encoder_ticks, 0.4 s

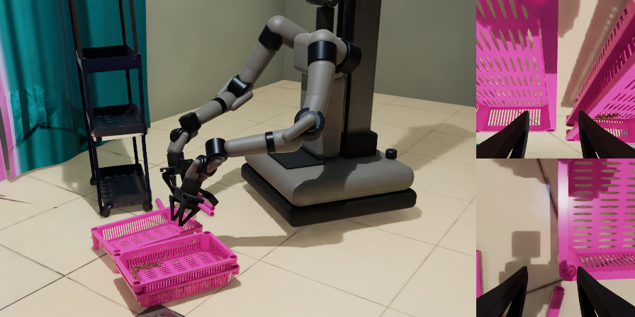R joints -27 12 -40 -75 -38 14 -71, 504 0 128, -2 34 -94, 97 24 7, 43. L joints -23 25 -28 -79 -104 -40 -48, 564 184 120, 44 12 -89, -25 97 1, 43. Camera 938 1688 881, -33 -88 -34, -93 36 0
1742,2188,1595,1190,1616,2212,1239,43,1789,2334,1733,1144,866,1588,1503,43

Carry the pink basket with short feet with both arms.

1742,2130,1617,1277,1585,2164,1265,44,1775,2299,1733,1206,820,1600,1545,44
